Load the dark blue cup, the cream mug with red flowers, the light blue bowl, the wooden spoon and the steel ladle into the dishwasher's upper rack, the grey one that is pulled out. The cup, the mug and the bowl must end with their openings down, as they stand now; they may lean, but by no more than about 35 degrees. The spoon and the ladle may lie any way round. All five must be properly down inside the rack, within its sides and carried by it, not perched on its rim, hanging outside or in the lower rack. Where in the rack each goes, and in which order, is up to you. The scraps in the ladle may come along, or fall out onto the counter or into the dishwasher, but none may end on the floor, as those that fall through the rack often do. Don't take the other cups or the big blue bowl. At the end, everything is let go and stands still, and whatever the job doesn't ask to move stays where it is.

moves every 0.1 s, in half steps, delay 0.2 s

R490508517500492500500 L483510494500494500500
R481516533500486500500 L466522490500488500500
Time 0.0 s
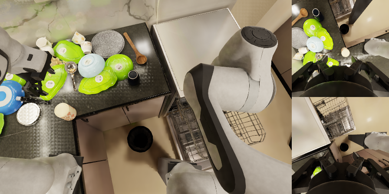C571 R551649302498600497488497401085e540562186 L400646315501600501489501401085e388562196

R467530558500478500500 L441536483500480500500
R462536571500472500500 L431544478500476500500
R452542589501464502500 L419550475501472502500
R445546600501458502500 L414554474503468501500
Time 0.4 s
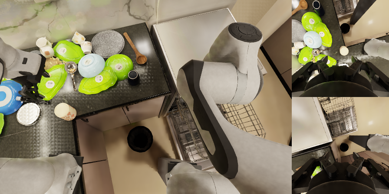C571 R546653309499600498501498400085e542559195 L392651312502600500501500400085e390563195

R436554610501454502500 L412554475503468501500
R431558612502452499500 L412554473500470500500
R417562600502450499500 L412554475500470500500
R410566588500448500500 L413556477500468500500
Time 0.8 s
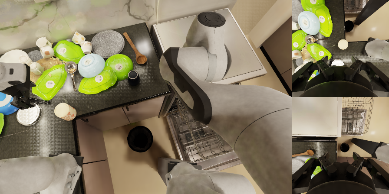C571 R532666332499600498537499407085e542556223 L372663306501600501526501404085e394563194

R400570566500450500500 L413556477501468502500
R392570554502450499500 L414554474501470502500
R386570537502452499500 L425546481500474500500
R385568531500456500500 L435540483500478500500
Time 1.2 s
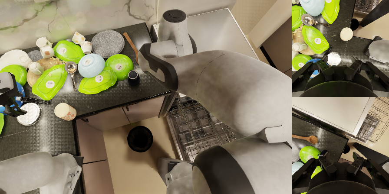C571 R514678346500600499566499425085e538559244 L356673301501600501546501411085e397561200

R396562531500468500500 L455528490500484500500
R404554530502478499500 L465520493501488502500
R421538523502488499500 L483508496
R430530519500494500500 L493504499
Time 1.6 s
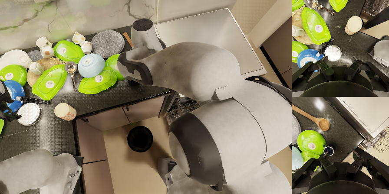C571 R491692351500600499585500447085e531566259 L344681298501600502559501419085e395558208

R452520515
R464516512
R483508505
R494502502
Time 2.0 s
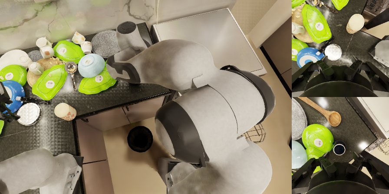C571 R477698355500600500587500451085e526572267 L343681297501600502560501420085e395557209

R503500501
hold
hold
hold
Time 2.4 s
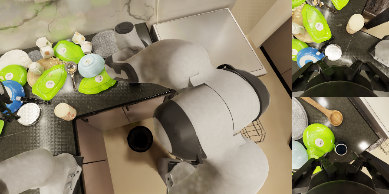C571 R476698355500600500587500451085e525573268 L343681297501600502560501420085e395557209

R503512501
R504524505
R505534507
R503534507
R502530506
R502530506
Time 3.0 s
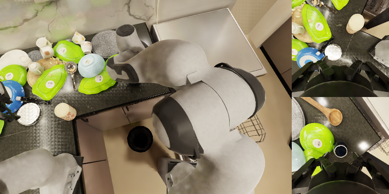C571 R477704356500600499587500451085e525575270 L343681297500600502560501420085e395557209

R502534506
R500536504
R499536503
R499536503
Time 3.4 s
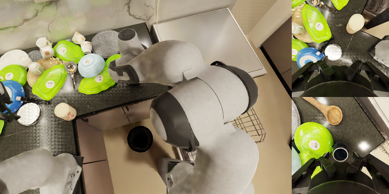C571 R478709356500600499587500451085e524577273 L343681297500600502560501420085e395557209

R499532503
R500530504
R499516503
R501506502
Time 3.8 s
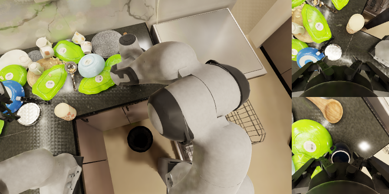C571 R477717356500600499587500451085e523581276 L343681297500600502560501420085e395557209

hold
hold
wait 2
R500500500500500500460
R500500500500500500460
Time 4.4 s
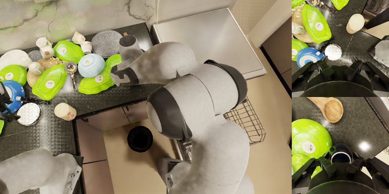C571 R477717356500600500587500451085e523581277 L343681297500600502560501420085e395557209

R500500500500500500460
R500502500500500500460
R500502500500500500460
R500502500500500500460
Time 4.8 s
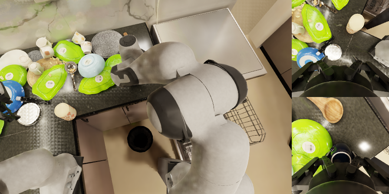C571 R477717356500600500587500451071e523581276 L343681297500600502560501420085e395557209

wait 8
R502482499
R502462499
R506430500
R509410496
R543414494
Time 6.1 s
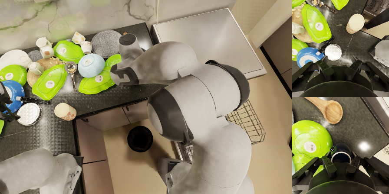C571 R478713356500600500587500451071e524579274 L343681297500600502560501420085e395557209

R572424491498502501490
R613462491501506502490
R626492490501506502490
R633516487501506502490
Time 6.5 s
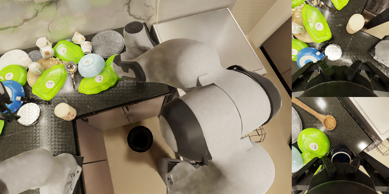C571 R489698356501600500586499449071e529571266 L343681297500600502560501420085e395557209

R630516491501506502490
R629506489501506502490
R629506483500506500490
R628508476
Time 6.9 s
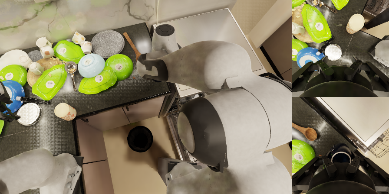C571 R520701353500600500583499444071e539567262 L343681297500600502560501420085e395557209

R627506473501504502490
R628504466501506502490
R627502462501506502490
R623504457503506501490
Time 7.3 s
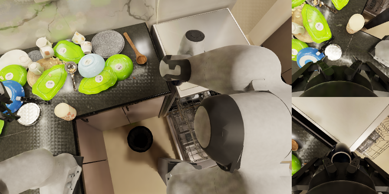C571 R548703347500600499580499440071e545565259 L343681297500600502560501420085e395557209

R619504454503506501490
R622502449502506499490
R621500447500506500490
R619510448501506502490
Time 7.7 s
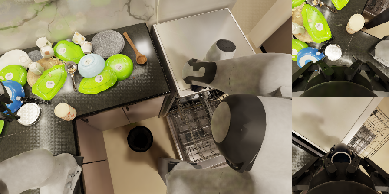C571 R571705339500600500577499437071e551564255 L343681297500600502560501420085e395557209

R617522448501506502490
R603554450500506500490
R589576453500506500490
R557606464503508501490
